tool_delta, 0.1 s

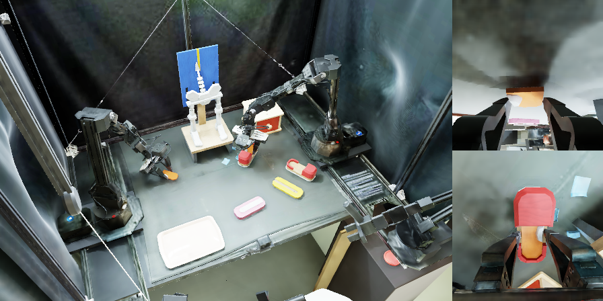R 95 1116 1044, -6 99 -15, -91 1 41, 38. L -248 1133 930, 64 72 -27, 41 -2 91, 35. Camera 1153, 0 73 68, 100 0 0

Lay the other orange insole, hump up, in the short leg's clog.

R503502501499500499510 L468508508497500497487
